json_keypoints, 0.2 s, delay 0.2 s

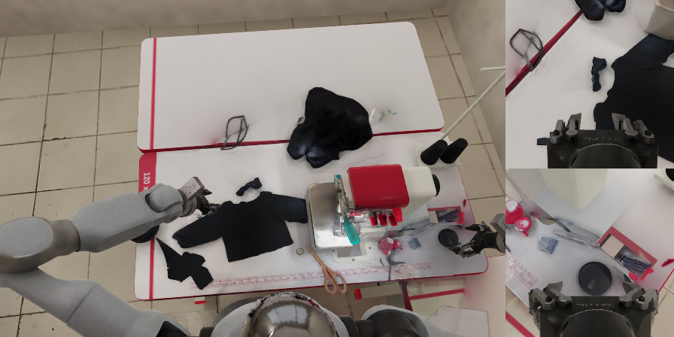R 266 -649 55, 26 22 -94, 64 -77 0, 95. L 445 147 124, 31 -38 -87, -83 -55 -5, 51. Camera 40 39 1326, 39 -2 -92, -8 -100 -1
{"right": {"points": [233.9, -675.3, 167.7, 228.8, -604.8, 55.1, 302.4, -692.6, 55.0]}, "left": {"points": [408.2, 192.2, 228.6, 415.2, 126.9, 122.0, 474.5, 166.1, 125.7]}}

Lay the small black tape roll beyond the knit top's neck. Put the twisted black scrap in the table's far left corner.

{"right": {"points": [233.0, -676.2, 166.8, 227.0, -605.6, 54.5, 300.3, -692.7, 53.5]}, "left": {"points": [490.2, 115.1, 197.7, 472.1, 63.5, 85.3, 538.1, 86.3, 85.9]}}
